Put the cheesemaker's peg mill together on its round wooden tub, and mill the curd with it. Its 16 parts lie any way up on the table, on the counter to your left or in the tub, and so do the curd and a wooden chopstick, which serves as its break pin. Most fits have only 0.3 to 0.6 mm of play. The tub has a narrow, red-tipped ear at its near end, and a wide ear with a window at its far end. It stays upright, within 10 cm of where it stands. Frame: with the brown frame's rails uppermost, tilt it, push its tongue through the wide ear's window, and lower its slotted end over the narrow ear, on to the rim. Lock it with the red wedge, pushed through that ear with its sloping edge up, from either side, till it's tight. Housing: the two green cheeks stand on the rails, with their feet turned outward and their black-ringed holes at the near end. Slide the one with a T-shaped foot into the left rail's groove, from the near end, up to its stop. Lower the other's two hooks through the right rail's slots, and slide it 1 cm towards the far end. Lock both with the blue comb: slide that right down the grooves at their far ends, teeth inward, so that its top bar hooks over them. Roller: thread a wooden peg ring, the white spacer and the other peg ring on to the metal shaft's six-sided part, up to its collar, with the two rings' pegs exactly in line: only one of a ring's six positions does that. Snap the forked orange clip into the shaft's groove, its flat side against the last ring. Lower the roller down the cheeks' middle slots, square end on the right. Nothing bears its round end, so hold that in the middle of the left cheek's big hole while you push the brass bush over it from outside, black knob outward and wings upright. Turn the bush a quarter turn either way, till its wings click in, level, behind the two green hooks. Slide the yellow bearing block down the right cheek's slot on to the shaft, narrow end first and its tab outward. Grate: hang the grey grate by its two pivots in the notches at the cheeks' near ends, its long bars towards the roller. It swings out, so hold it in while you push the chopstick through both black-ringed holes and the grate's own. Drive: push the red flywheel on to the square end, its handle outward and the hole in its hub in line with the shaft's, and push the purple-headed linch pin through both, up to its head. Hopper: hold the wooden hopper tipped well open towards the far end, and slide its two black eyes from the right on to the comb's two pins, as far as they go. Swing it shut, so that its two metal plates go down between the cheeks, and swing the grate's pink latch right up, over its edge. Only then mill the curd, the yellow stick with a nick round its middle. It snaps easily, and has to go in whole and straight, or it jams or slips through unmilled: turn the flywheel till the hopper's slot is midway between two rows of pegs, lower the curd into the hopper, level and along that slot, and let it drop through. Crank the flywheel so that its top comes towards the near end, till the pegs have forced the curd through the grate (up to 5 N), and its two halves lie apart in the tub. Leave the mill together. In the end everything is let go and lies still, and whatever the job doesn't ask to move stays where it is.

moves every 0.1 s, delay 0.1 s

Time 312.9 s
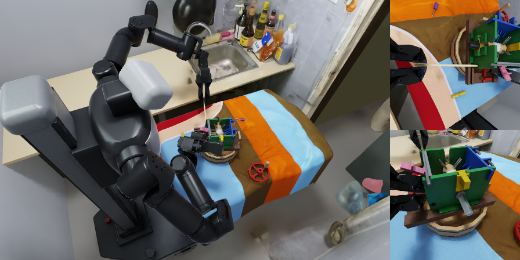C555 R510759416528575560483565426000e510715297 L509758472504587450400500493005e427669501

hold
R497498498500500500508 L501500496500500501508
R494496497 L501500492
R492492494 L501500487
R493489491 L501500486
R494488491 L501499483
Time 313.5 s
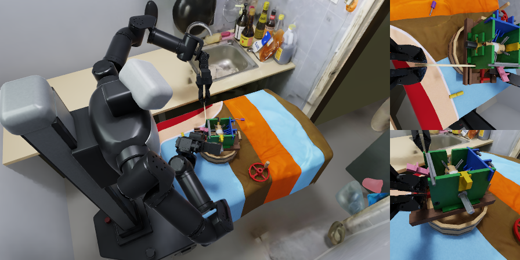C555 R508757414528575560483565426000e510715297 L509758469503587450400500493005e427668501

R495489492 L501499481
R498493495 L501499480
R500497498 L501500481
L501499481
L501499481
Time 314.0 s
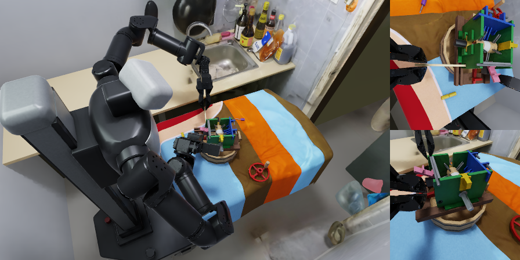C555 R507754412528575560483565426000e510714295 L510758460503587450400499493005e428668500

L501499481
L501499481
L501498485
L501499489
L501499492
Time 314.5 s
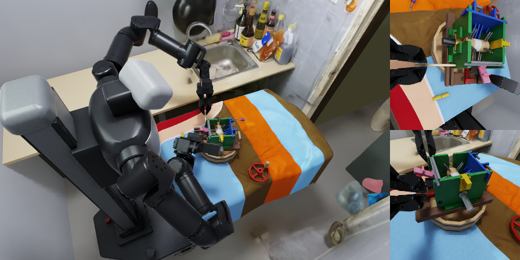C555 R507753412528575560483565426000e510714295 L510758453503587451400499493005e430667500

L501499493
L501499493
L500499493
L500499493
L500499493
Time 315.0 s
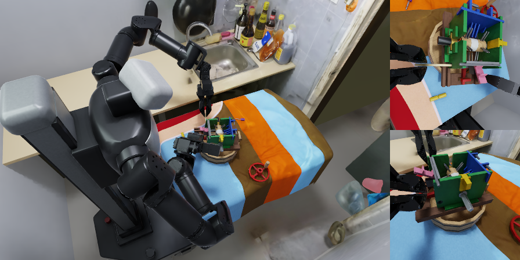C555 R507753412528575560483565426000e510714295 L510758450503587451400500493005e431667500

L500499491
L500499491
L500499494
L500499497
L500499498
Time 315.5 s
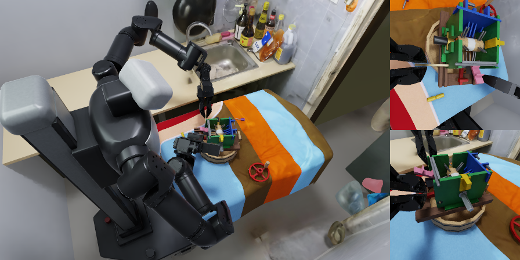C555 R507753412528575560483565426000e510714295 L510758448503587451400500493005e431667500

L500499498
L500499498
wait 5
L500500495
L501500489
L501500487
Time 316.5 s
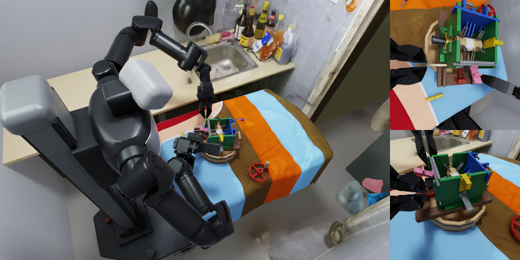C555 R507753412528575560483565426000e510714295 L511758446503587450400499493005e432667499

L501500489
L500500492
L500500494
L500500495
L500500495
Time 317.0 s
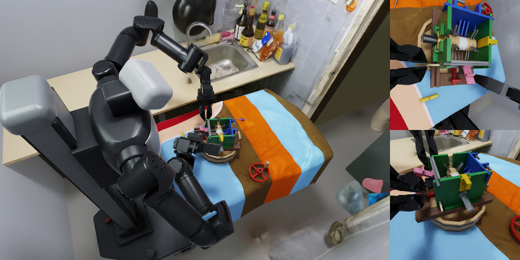C555 R507753412528575560483565426000e510714295 L511758442503587450400500493005e434667499

L500500494
L500500494
L500500494
L500500496
L500500498
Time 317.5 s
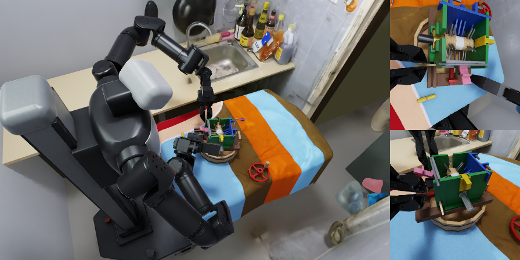C555 R507753412528575560483565426000e510714295 L511758440503587450400500493005e435667499

hold
hold
hold
L500500499500500499514
L500500499500500499509
L500501501500500500506
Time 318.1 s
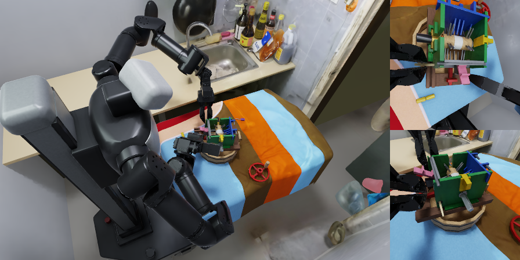C555 R507753412528575560483565426000e510714295 L511758439503587450400500494010e435667499

L501501502
L501500503
L501500502
L501500502
L502500502
L502500503
L502500503
L501500502
L501500502
L501500502
L501500502
L501500502
L501500502
L501500502
L501500502
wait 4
R501495494500501500500 L500495503
R502490488500502499500 L500490506
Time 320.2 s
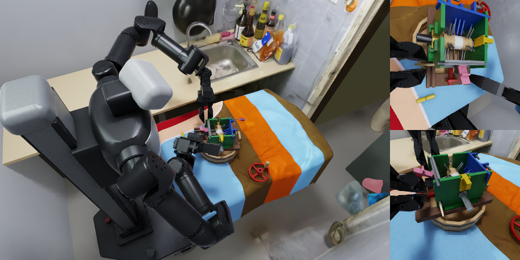C555 R507753411528575560483565426000e510713294 L511758439503587450400500493014e434666499

R505481477499503498500 L500484509
R506476469499503498500 L500481509
R512474465499504498515 L499482509
R519476463499505497515 L499485509
R530480461496505496540 L499492505
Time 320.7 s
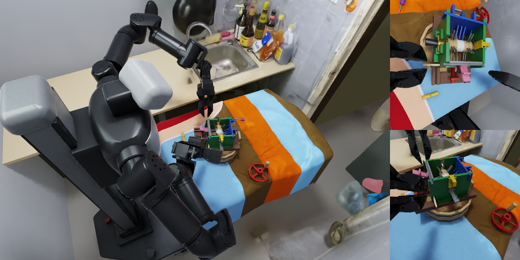C555 R511743398534575557481565426007e510706284 L510750444503587450400500493014e431664500

R538485460493505496534 L500497501
R548492466488505495540
R553500471485504495539
R558509481482502494529
R560517485480502494516
